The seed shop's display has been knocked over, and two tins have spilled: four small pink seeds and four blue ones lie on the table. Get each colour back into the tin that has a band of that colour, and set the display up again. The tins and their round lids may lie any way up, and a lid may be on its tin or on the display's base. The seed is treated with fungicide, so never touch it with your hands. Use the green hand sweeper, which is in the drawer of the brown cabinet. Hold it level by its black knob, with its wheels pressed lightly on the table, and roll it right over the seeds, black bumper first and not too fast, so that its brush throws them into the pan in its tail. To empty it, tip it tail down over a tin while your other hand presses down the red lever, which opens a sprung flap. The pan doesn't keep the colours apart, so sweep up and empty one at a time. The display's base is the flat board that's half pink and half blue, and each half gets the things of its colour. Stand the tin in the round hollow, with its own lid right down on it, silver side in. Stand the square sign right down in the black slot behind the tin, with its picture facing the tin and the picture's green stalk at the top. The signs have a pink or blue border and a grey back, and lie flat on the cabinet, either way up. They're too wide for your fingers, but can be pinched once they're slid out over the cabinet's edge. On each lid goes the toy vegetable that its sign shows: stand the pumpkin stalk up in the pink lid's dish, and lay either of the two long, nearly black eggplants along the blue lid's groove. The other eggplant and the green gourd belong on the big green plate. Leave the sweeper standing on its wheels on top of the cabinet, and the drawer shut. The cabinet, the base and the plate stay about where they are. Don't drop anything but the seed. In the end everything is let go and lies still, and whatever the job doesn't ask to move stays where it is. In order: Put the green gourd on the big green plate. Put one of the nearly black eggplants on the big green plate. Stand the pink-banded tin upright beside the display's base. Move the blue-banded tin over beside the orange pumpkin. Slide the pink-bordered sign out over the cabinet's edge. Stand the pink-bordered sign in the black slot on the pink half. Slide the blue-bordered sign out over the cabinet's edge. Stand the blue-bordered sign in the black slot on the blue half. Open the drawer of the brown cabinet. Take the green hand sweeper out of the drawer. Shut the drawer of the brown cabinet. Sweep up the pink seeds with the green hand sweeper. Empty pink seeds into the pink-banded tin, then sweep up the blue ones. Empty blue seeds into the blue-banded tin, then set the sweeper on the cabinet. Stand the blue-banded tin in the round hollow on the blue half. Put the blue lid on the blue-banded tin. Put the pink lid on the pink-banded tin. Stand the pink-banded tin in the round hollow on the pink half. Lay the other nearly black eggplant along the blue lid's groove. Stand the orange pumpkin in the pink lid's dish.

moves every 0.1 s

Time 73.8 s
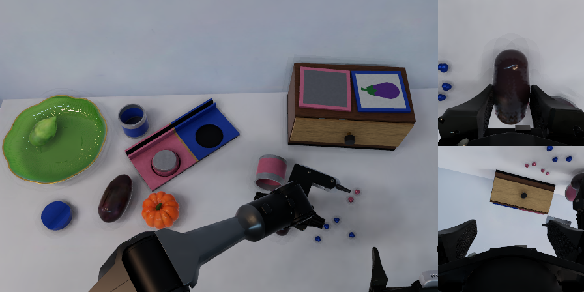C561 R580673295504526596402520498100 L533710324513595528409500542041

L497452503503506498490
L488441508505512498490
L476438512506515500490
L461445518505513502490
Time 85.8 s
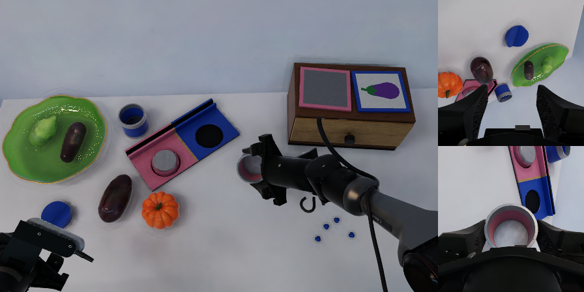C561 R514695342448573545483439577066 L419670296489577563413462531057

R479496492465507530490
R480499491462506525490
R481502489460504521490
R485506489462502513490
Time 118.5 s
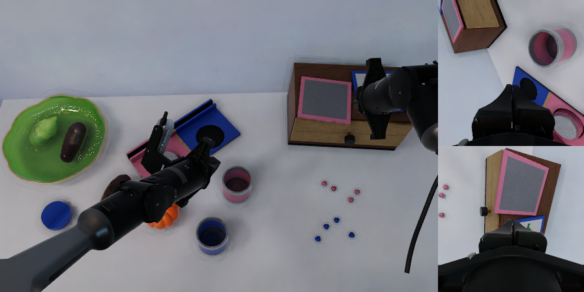C561 R566665364498587549499451587000 L494677336546564562460577450000

R484519563498512508500 L431491466496501512500
R484522559499512508500 L430491466497499512500
R487524547499510506500 L430492465498497512500
R491524538498508505500 L430493465498496512500
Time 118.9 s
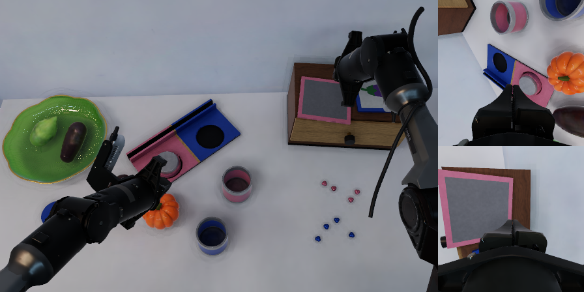C561 R560671384497586551514450585000 L470674324536573558452568444000

R495524529497505503500 L430494464499493512500
R497524524497502501500 L431494464500491511500
R499521515497501500500 L431494463501489512500
R500517509496500500500 L430495463502487512500
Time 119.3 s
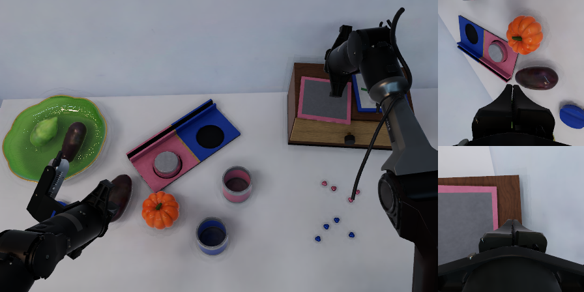C561 R558676393496585552517449585000 L447673311520578560452561437000

R501512502496500500500 L433495464503485513500
R500509498496500500500 L437496465503485514500
R501508496497500500500 L447496470504486513500
R501508496497500500500 L455496474504487511500
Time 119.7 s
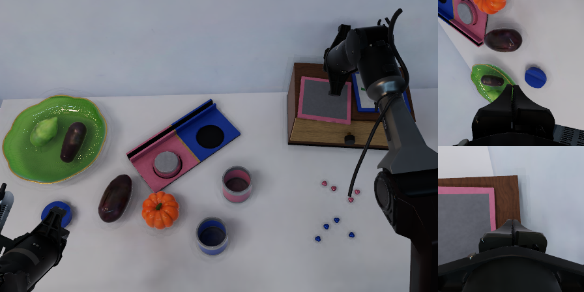C561 R558677394497586551517450585000 L428672300499578563457557429000

R501508496497500500500 L469496482503491509500
R501507497 L479497488502495507500
R501507497 L488497494502498505500
R501506497 L494498497502500504500
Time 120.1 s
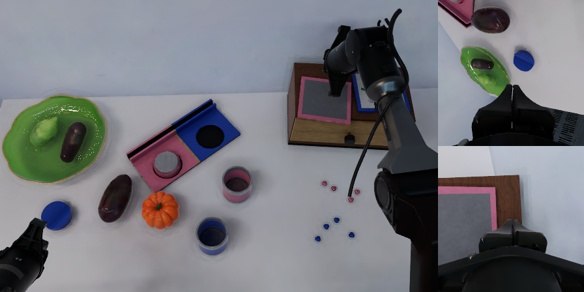C561 R558678394497586551517450585000 L421671296490576564460555427000

R500505498 L497498499502501503500
R500503498 L498498499
L498498500
L499498500
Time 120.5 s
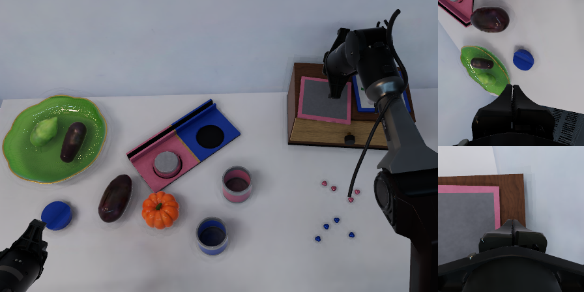C561 R558679393497587549517452586000 L421671296490576564459555428000

L499498500
L499498501
hold
hold
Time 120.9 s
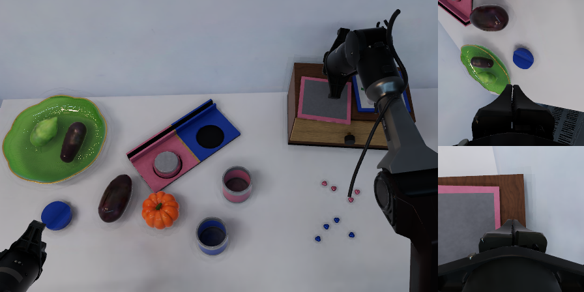C561 R558679393497587549517452586000 L421670295489576564458555428000

hold
R501503500
R501506500499500500500
R501508500
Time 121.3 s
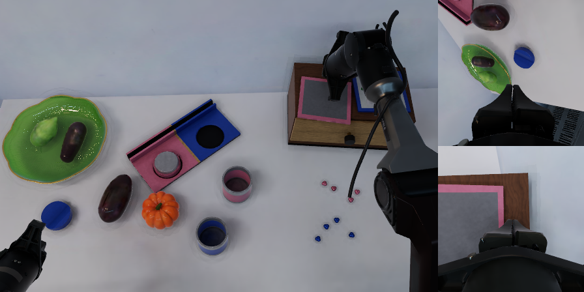C561 R558681392497588547516454587000 L421670296489575565458556428000

R501508501500501500500
R501511501
R501510502500501500500
R501513501
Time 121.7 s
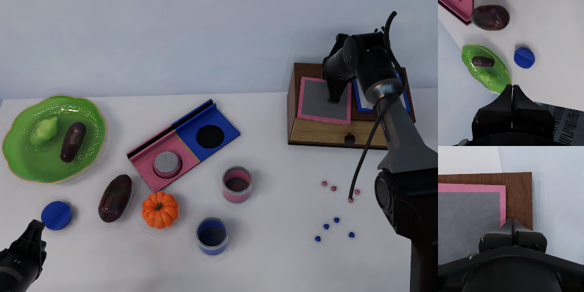C561 R558682392497588547516454587000 L421670296489575565458556428000

R501515500
R501515500
R501515500
R501515500
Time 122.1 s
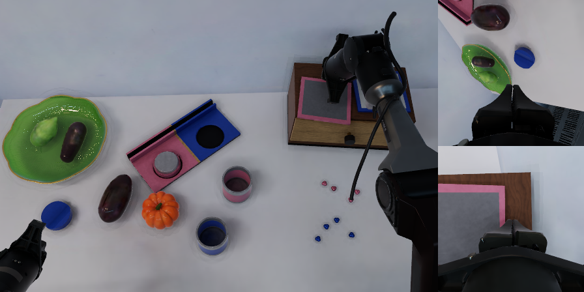C561 R558682393497587549516452586000 L421670296489575565458556428000

R501515499497501500500
R500514496497501500500
R499514492
R498514488
